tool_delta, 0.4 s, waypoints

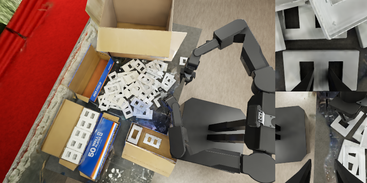R 308 1128 364, -19 82 -54, -94 1 34, 36. L 176 1246 266, -15 96 25, 87 0 49, 22. Camera 1263, -1 97 26, 100 1 0

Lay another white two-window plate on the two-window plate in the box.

R500500500500500500499 L506488399498502506489
